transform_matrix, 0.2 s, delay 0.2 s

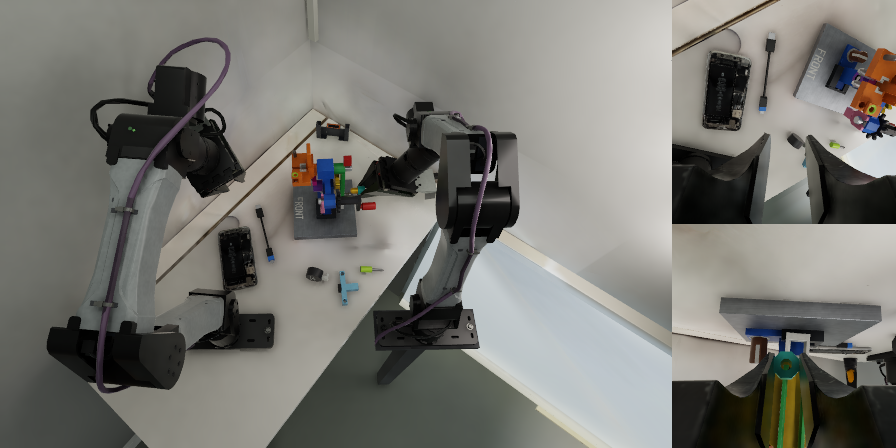R 303 -93 62, 0 47 -88, -100 -7 -4, 20. L 212 164 243, 51 -5 -86, 39 -87 28, 28. Camera -192 -8 837, 47 -2 -88, -2 -100 1
right matrix: 0.083 -0.997 0.003 0.303 -0.881 -0.071 0.467 -0.093 -0.465 -0.042 -0.884 0.062; gripper: 0.020
left matrix: 0.766 0.395 0.507 0.212 0.484 -0.874 -0.050 0.164 0.423 0.284 -0.860 0.243; gripper: 0.028

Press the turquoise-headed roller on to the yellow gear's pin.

right matrix: 0.073 -0.997 0.005 0.298 -0.890 -0.063 0.452 -0.094 -0.450 -0.037 -0.892 0.062; gripper: 0.006
left matrix: 0.766 0.395 0.507 0.212 0.483 -0.874 -0.050 0.164 0.423 0.283 -0.861 0.243; gripper: 0.029
